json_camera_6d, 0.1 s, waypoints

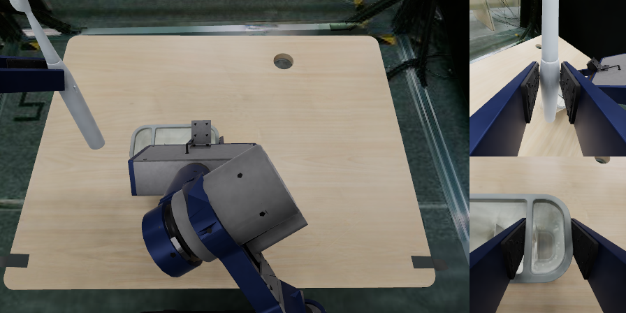R -47 -19 500, -1 -25 97, 100 -2 1, 40. L -230 -101 356, 75 -17 64, 59 60 -53, 21. Camera 579, 1 -38 -93
{"right": {"position": [-0.047, -0.019, 0.500], "rotation": [-0.018, -0.967, -0.254, 1.000, -0.020, 0.007], "gripper": 0.040}, "left": {"position": [-0.230, -0.101, 0.356], "rotation": [0.295, -0.781, -0.551, 0.594, 0.601, -0.535], "gripper": 0.021}}

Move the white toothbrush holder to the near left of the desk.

{"right": {"position": [-0.091, -0.015, 0.501], "rotation": [-0.003, -0.967, -0.257, 1.000, -0.003, -0.001], "gripper": 0.000}, "left": {"position": [-0.212, -0.112, 0.356], "rotation": [0.290, -0.786, -0.546, 0.596, 0.595, -0.539], "gripper": 0.000}}
